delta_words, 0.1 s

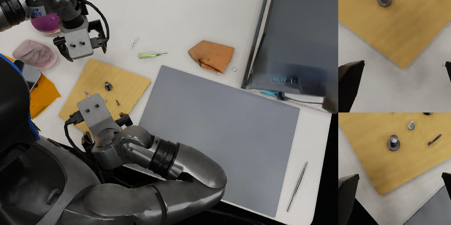R -147 668 169, -28 82 49, 87 0 50, 80. L -204 669 355, 7 96 -26, -96 -1 -29, 79. Camera 749, 0 96 29, 100 0 0

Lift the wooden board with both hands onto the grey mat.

R left 2 down 10 near 4 tipaway 0 open 1 L down 10 away 2 tipaway 0 open 1
